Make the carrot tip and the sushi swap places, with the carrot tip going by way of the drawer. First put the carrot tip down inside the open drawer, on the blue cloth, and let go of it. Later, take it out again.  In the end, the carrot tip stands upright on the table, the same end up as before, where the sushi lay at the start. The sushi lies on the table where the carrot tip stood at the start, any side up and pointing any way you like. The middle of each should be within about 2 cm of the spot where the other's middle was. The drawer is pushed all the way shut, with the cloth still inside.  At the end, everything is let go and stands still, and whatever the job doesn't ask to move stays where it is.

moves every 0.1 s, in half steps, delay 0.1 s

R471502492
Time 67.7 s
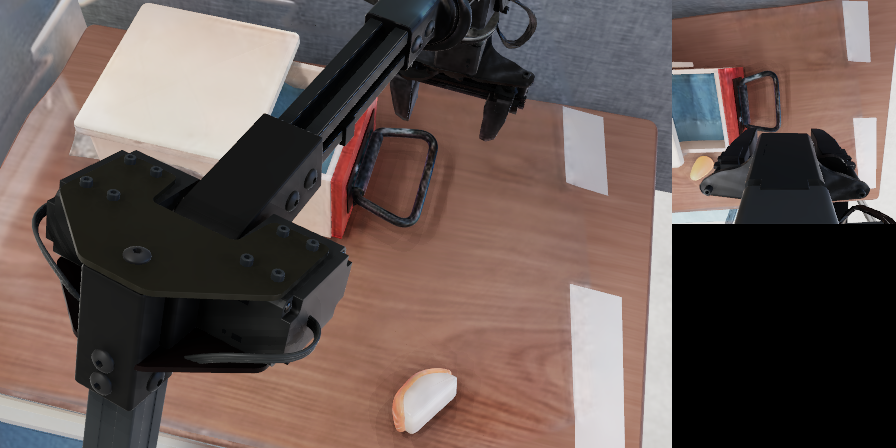C558 R520618349503600505405502532051

R442504483
R454498487
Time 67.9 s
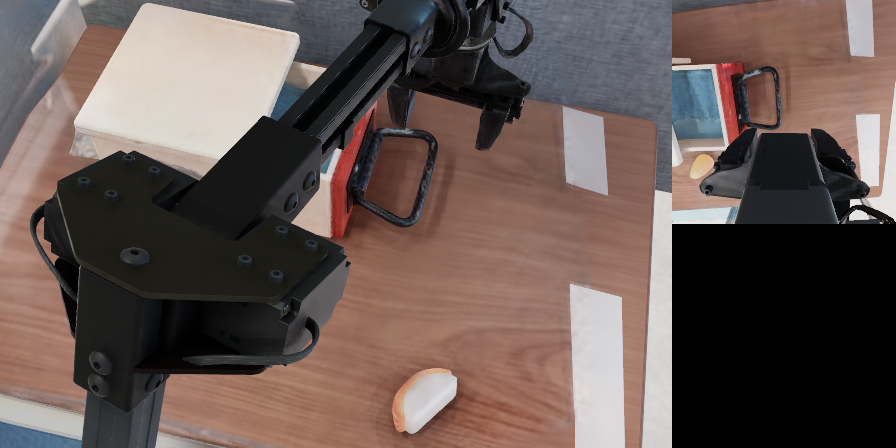C558 R518622346501600502406501534051

R448484491506496495500
R436490484506500495500
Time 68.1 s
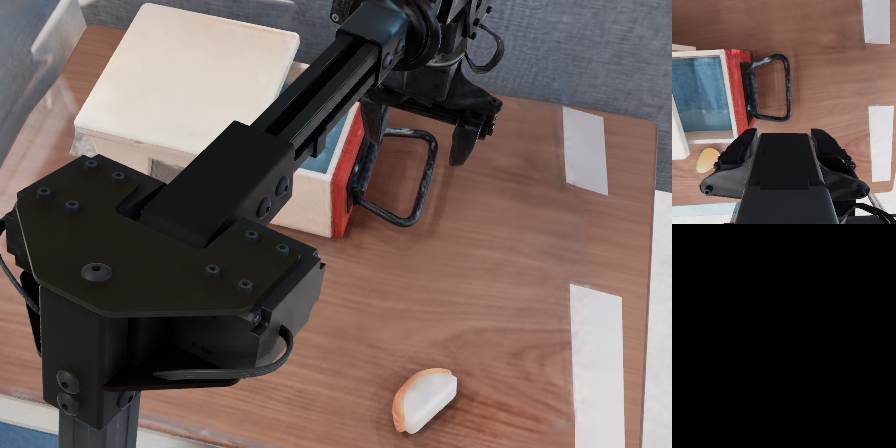C558 R513621346502600503406501534051

R423492478
R449486489505496497500
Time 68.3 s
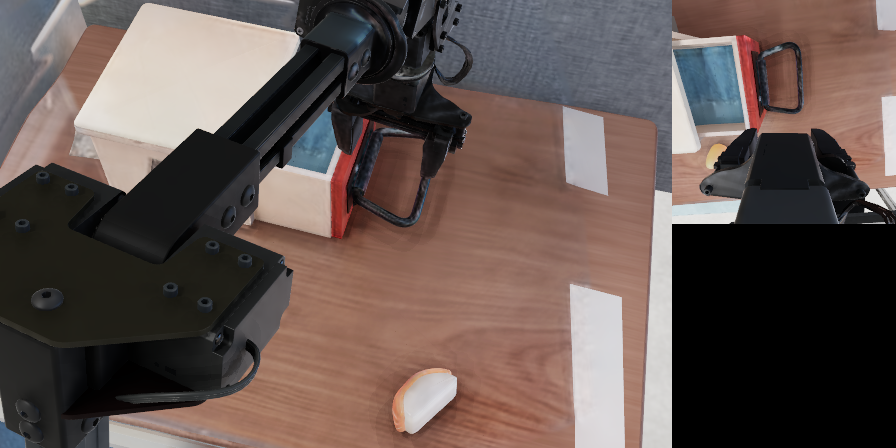C558 R506622343501600502406500535051

R449488488503502497500
R439494480501510498500
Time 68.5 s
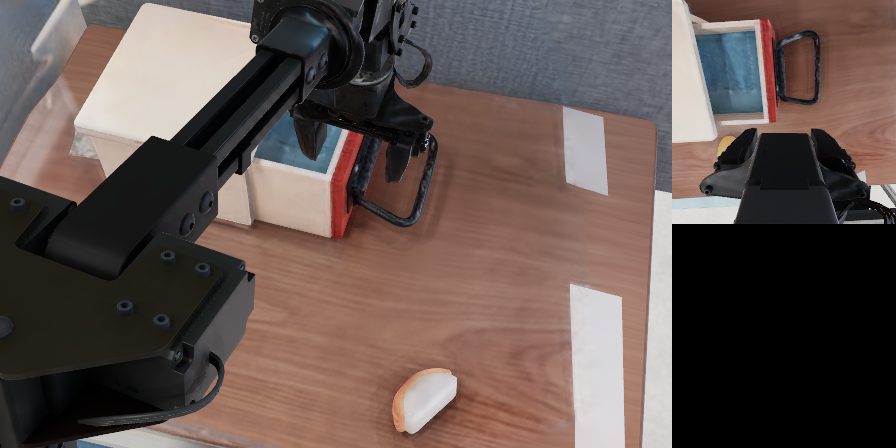C558 R502622342501600502407500537051

R426496475501508498500
R446492486
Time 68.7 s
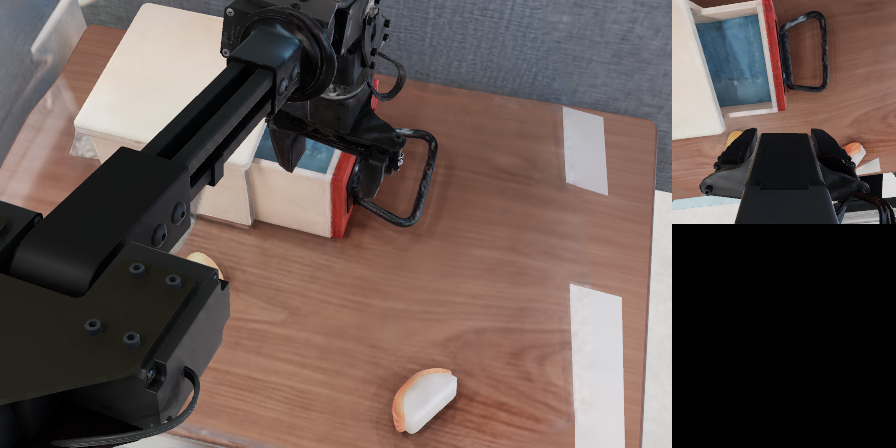C558 R495623340500600499409500542051

R448494487503502497500
R439502480503510497500
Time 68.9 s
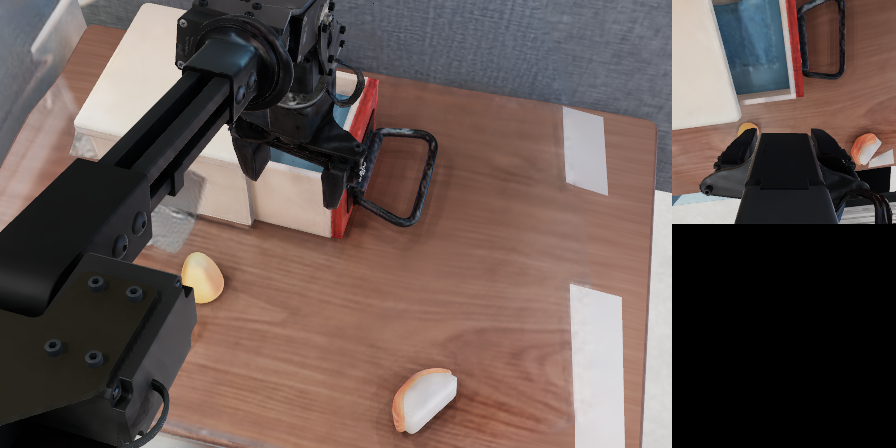C558 R492623338500600499410501544051

R428504475502508499500
R446498485
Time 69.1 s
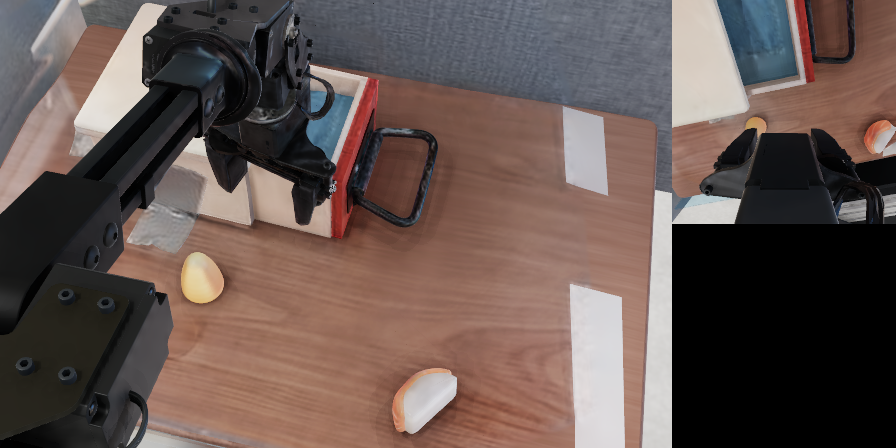C558 R486625336500600498412501548051

R454508487502502499500
R454518485502510499500
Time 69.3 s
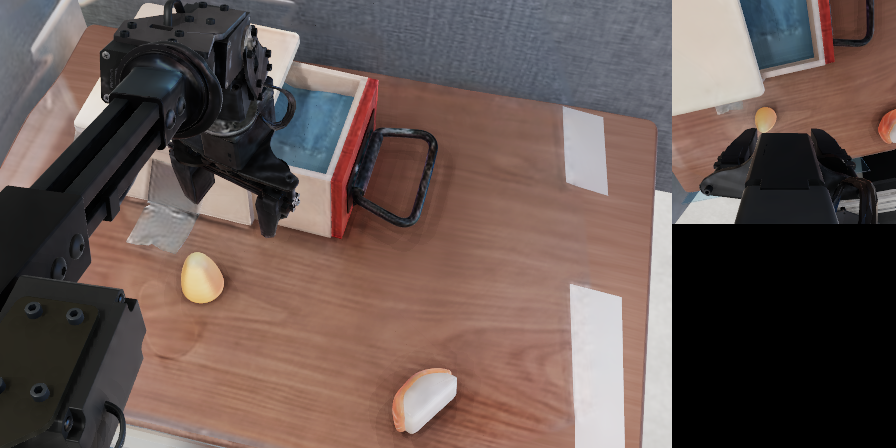C558 R481626335500600497414501551051

R453522482501506498500
R467510491
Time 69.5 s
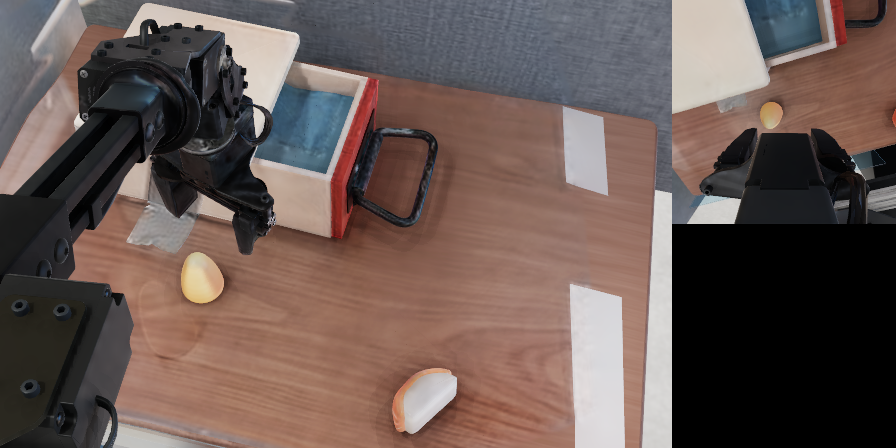C558 R477629333499600496416502554051

R480510496502500499500
R486516498502504499500
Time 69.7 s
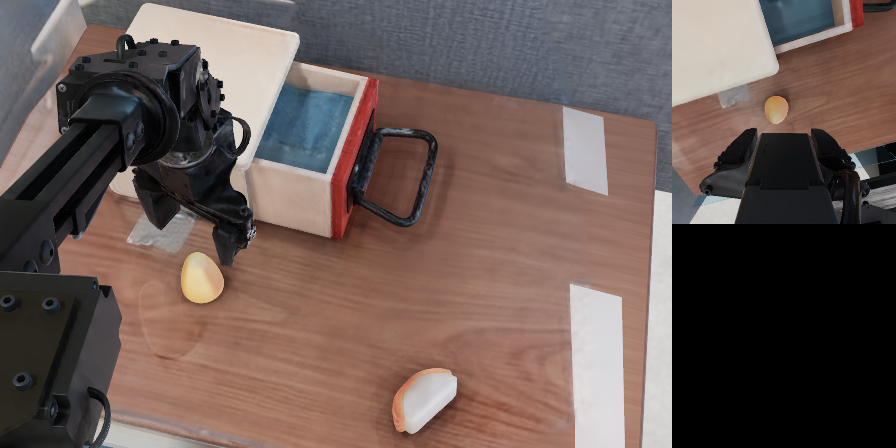C558 R475630332500600495416502554051

R489518495
R489520495500502500500
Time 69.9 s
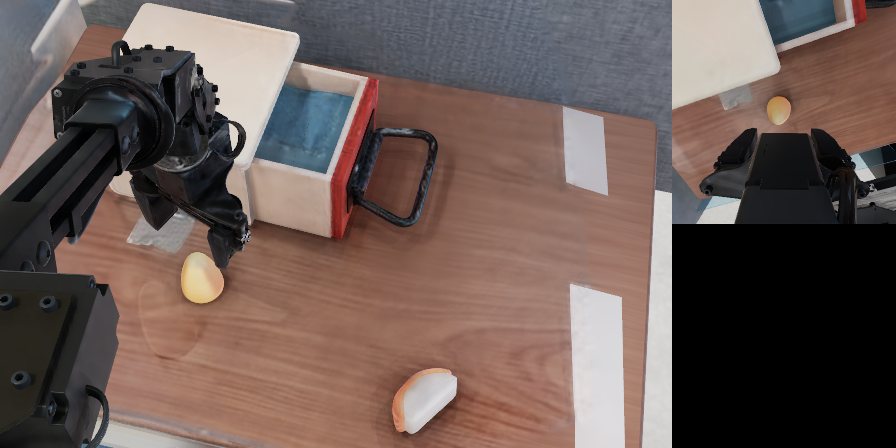C558 R474632332500600497417501556051

R490514497
R492514498
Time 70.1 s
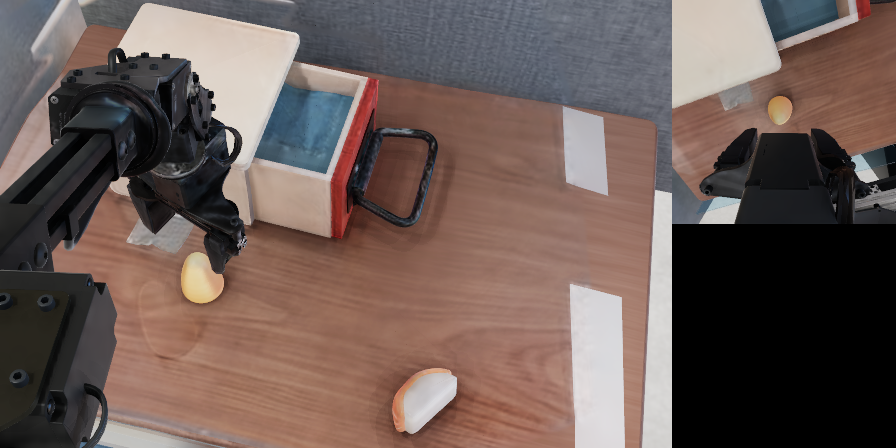C558 R473632332500600497418501557051

R494518498
R495522494
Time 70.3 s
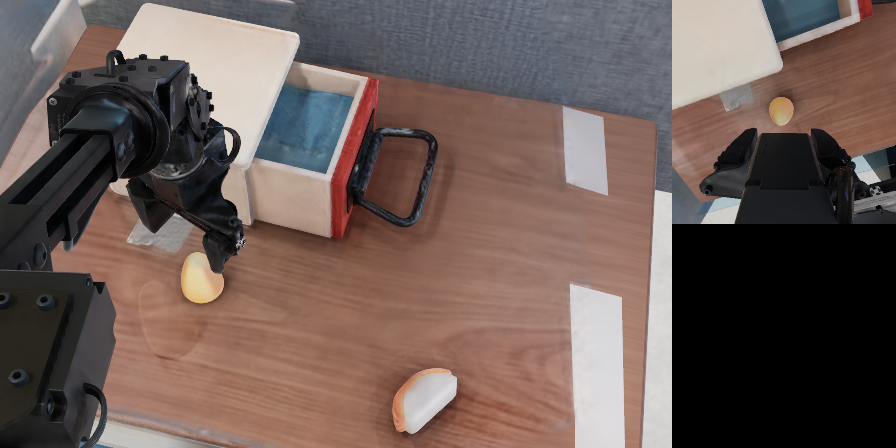C558 R473633333500600499418500557051

R495526494
R495522494
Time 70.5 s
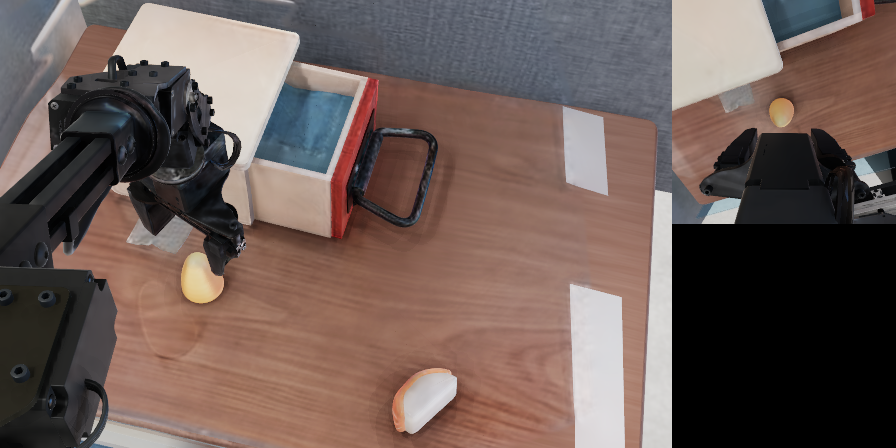C558 R473634333500600499418500557051

R495516496
R495510496
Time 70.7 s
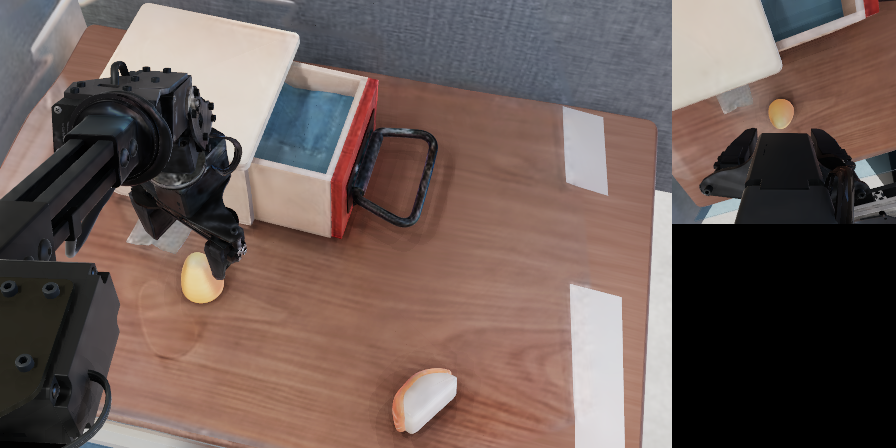C558 R473635332500600498418501557051

R495510496
R497510497
R497510497
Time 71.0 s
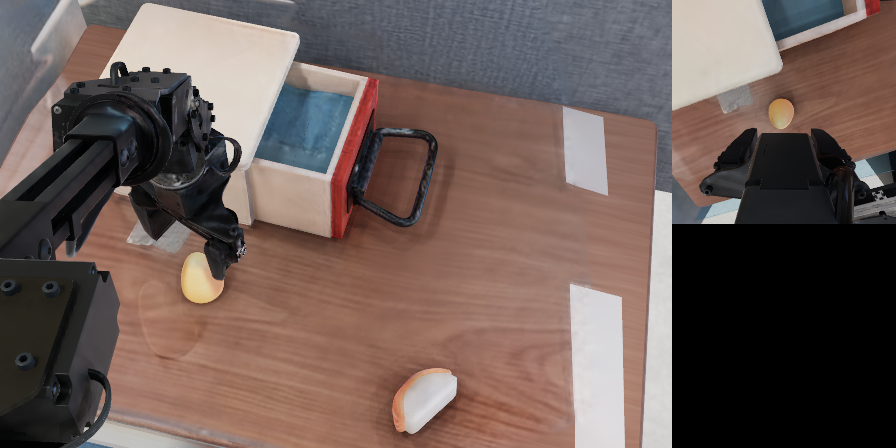C558 R473635332500600498418501557051

R497508497
R498504499
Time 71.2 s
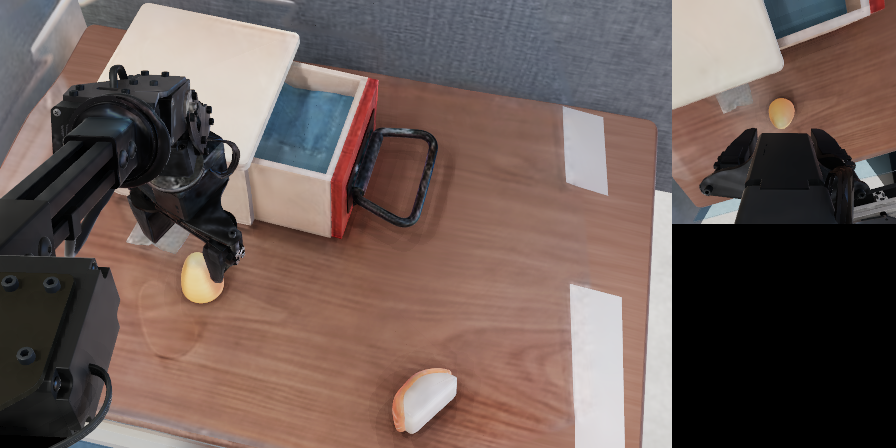C558 R473636332500600498418501557051

hold
hold
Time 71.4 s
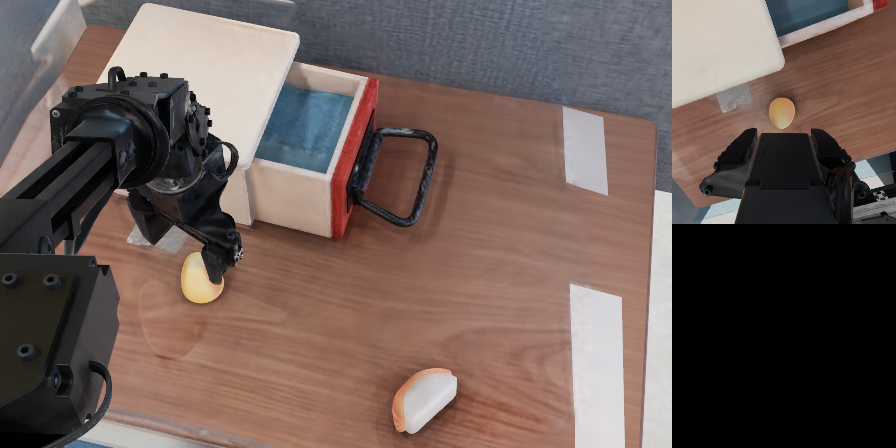C558 R473636332500600497418501557051

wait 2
R502516501
R506530502
R506532500
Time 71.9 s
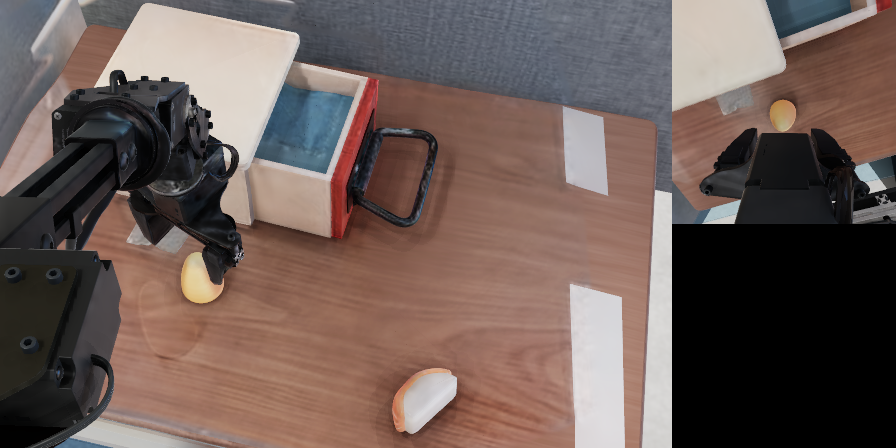C558 R473638333500600498418501557051

R504528499
R504520499
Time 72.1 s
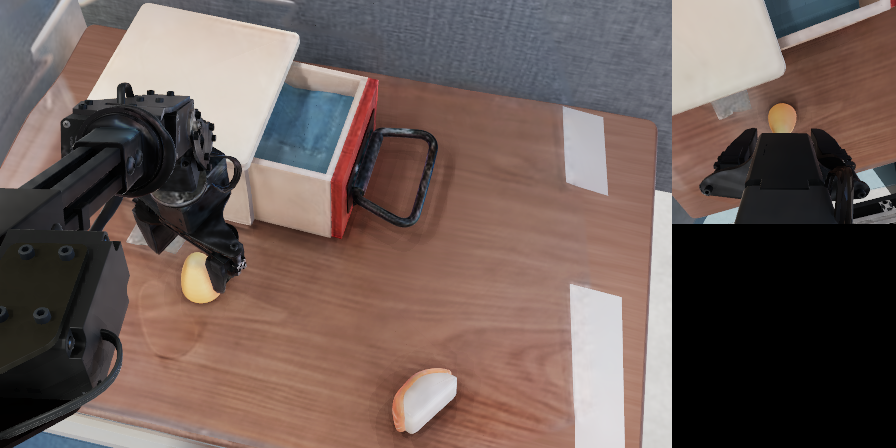C558 R473641333500600498418501557051

R505518497
R502516499
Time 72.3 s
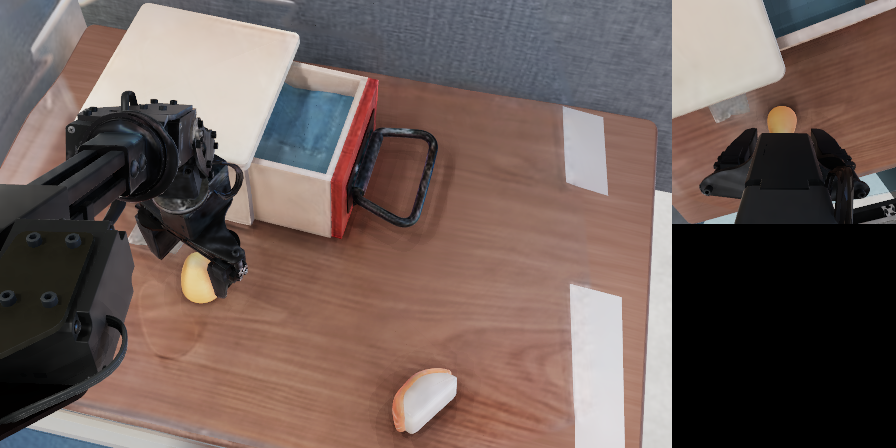C558 R473643333500600498418501557051

R502514499
R502514499
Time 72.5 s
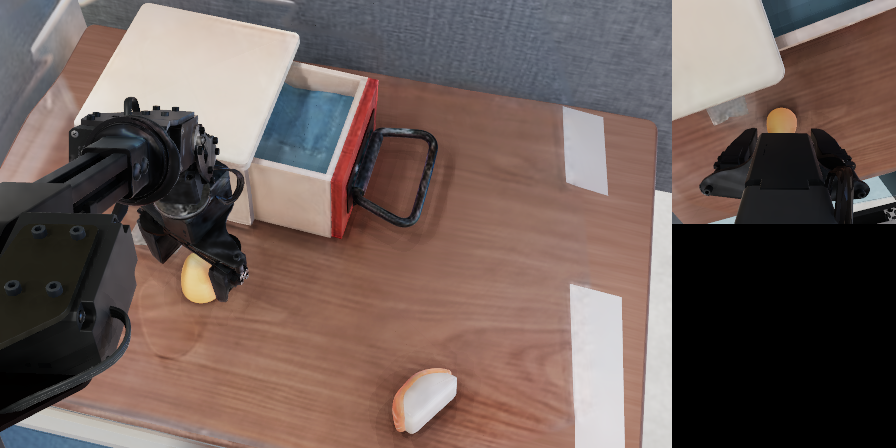C558 R473644333500600498418501557051

R504516501
R504510499501500498460
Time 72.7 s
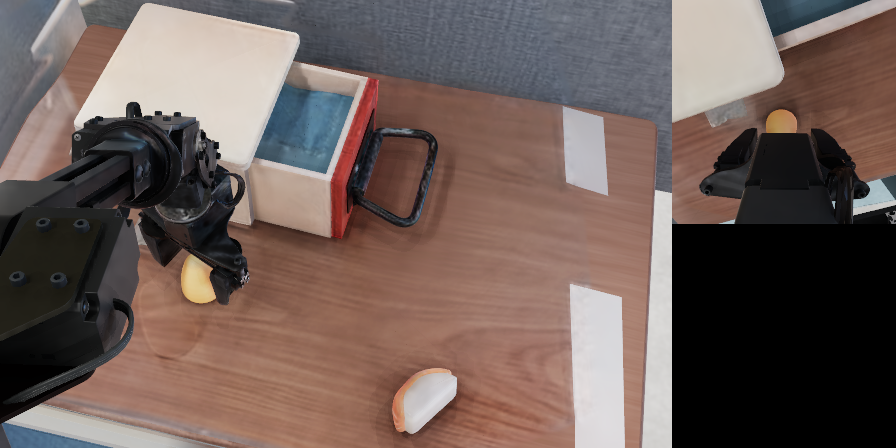C558 R473646333500600498418501558051

R502502499501500498460
R502498501500500500462
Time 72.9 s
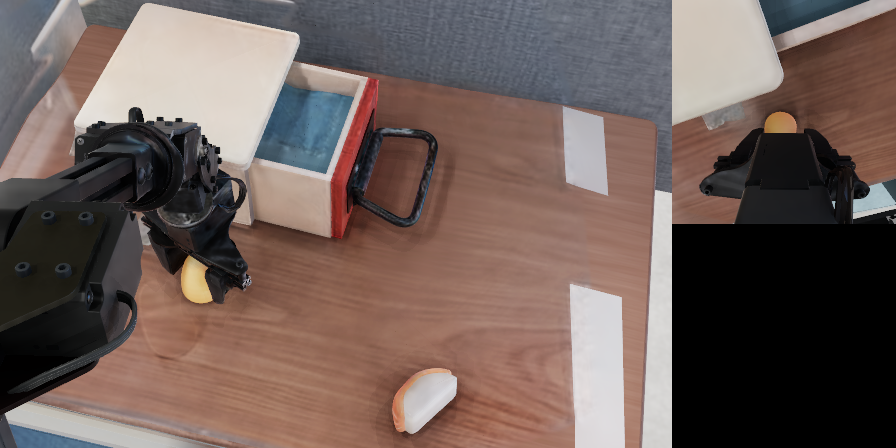C558 R473647333500600498418502557031

R502498501500500500475
R502498501500500500475
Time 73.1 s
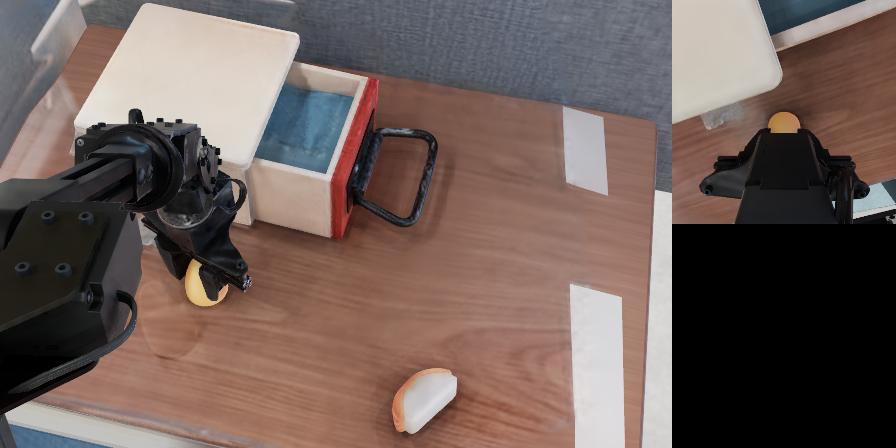C558 R473647332500600498418502557025

R502498501500500500475
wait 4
R501474502500516500490
R501450502502530501490
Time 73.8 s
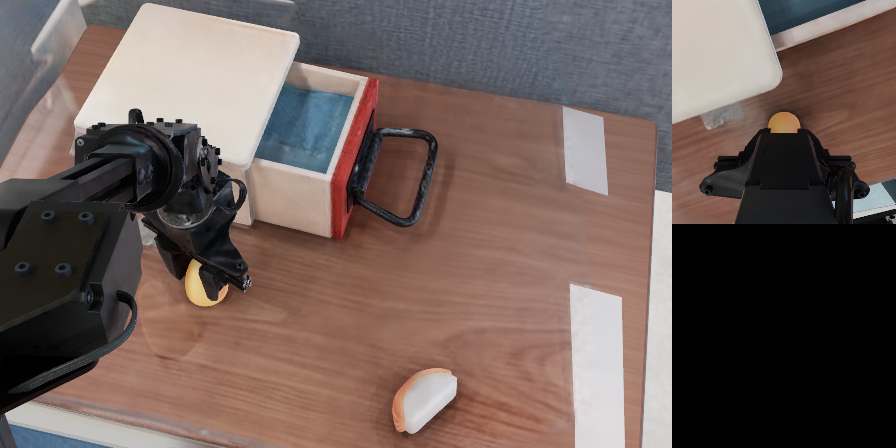C558 R473647332500600496420503561025

R501434502502534501490
R503418511509536498490
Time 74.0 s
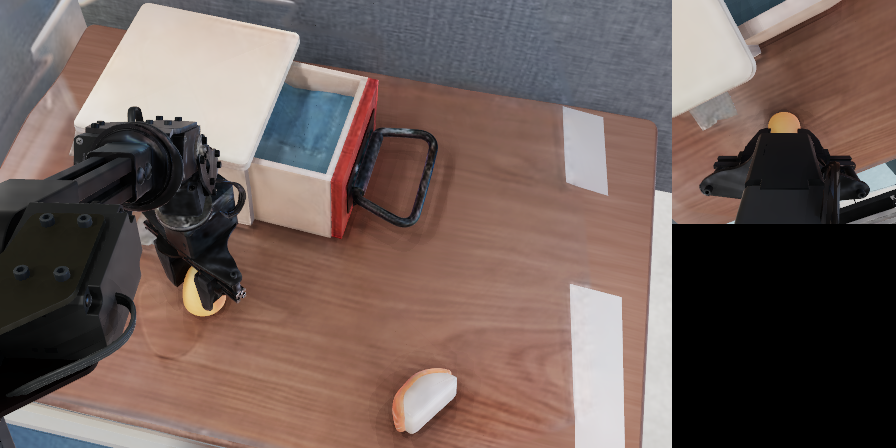C558 R473644330499600491428506570025

R507412521511536499490
R508414521511534499490
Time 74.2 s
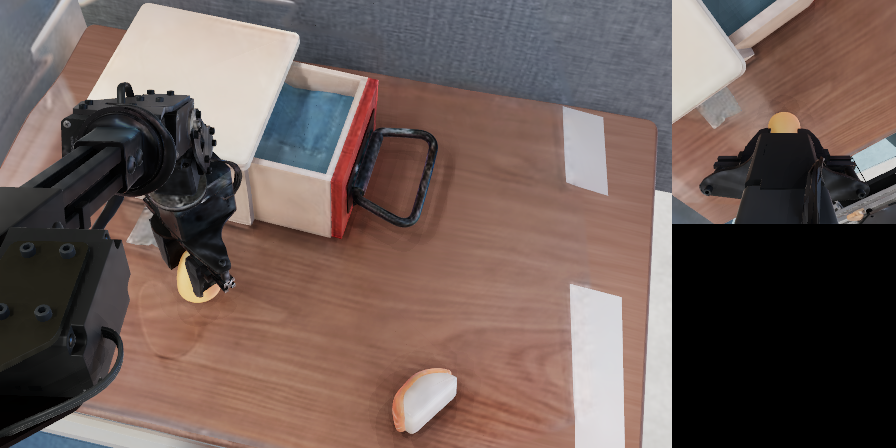C558 R473639331499600491436506576025

R513418527511536499490
R519420528509536498490
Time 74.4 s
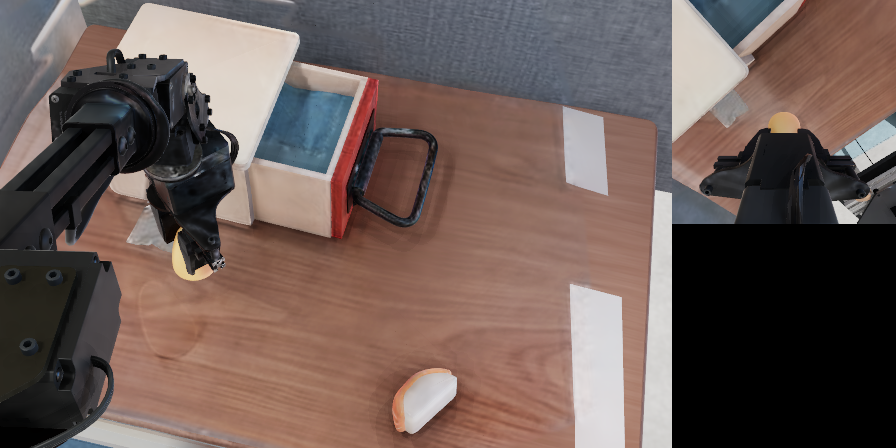C558 R474631333498600492448506585025

R529428535509536498490
R534436541509536498490
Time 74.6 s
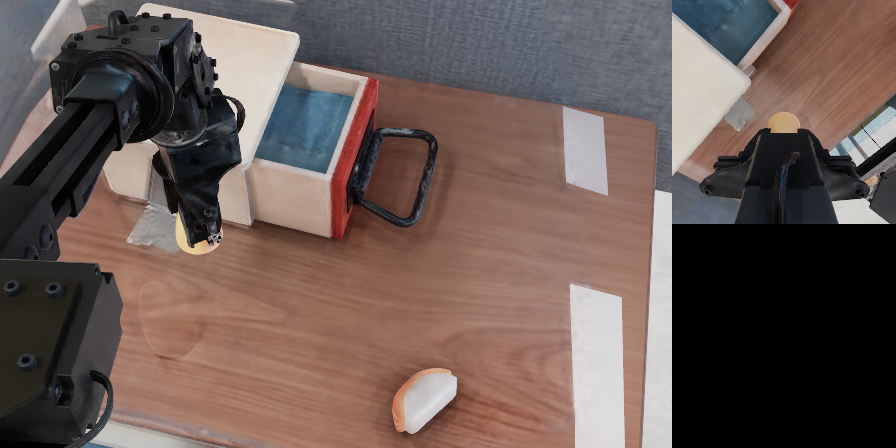C558 R475626335498600492456506590025

R541450547509538498490
R544466550506538500490
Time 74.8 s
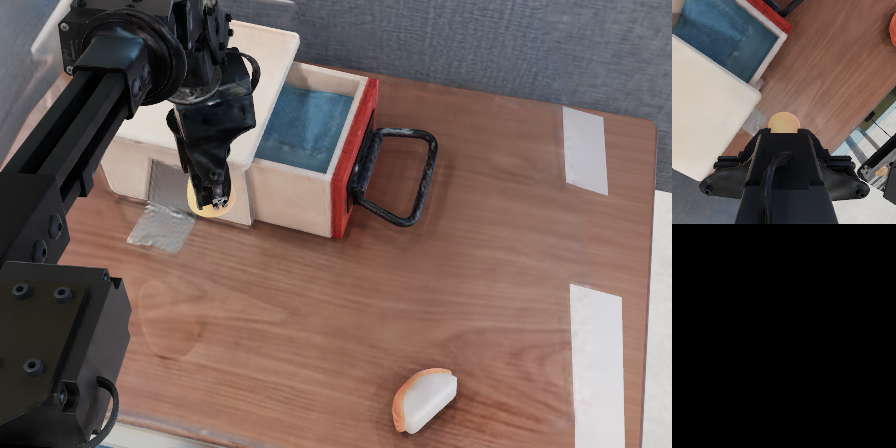C558 R479618341498600498471501596025

R546486549500538500490
R546500549498538501490
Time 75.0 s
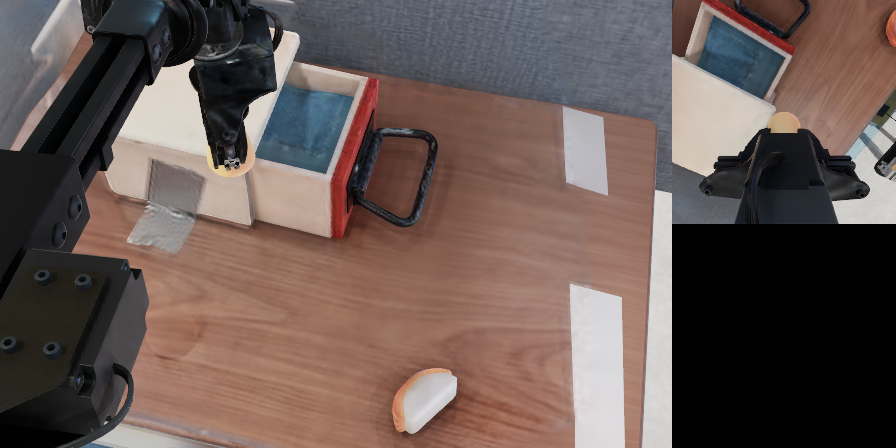C558 R483616345498600499481501598025

R544504548500536500490
R540506543500532500490
